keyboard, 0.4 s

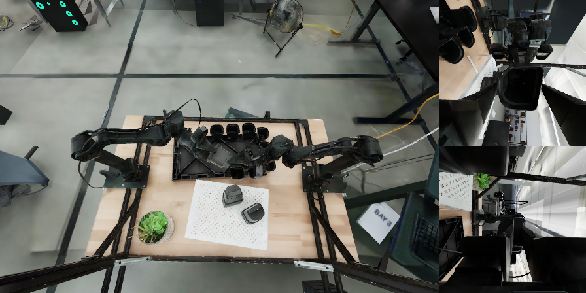R 40 638 241, -97 -7 -24, 9 -100 -4, 11. L -23 643 275, 84 6 -53, 6 -100 -2, 77. Camera 941, 0 90 43, 100 0 0

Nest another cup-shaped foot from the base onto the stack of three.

R> d7 s6 k1 x11 L> a17 w12 z3
